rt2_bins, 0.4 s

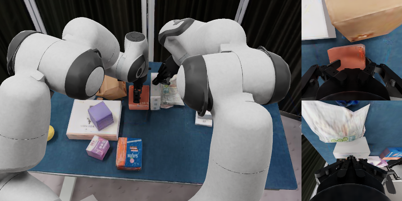R 587 -13 117, -9 58 -81, -99 -14 1, 1. L 577 62 29, -1 0 -100, 100 4 -1, 85. Camera -150 -105 1007, 58 9 -81, 15 -99 -1

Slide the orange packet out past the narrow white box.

0 128 128 128 128 128 128 253 85 125 128 130 128 126 1
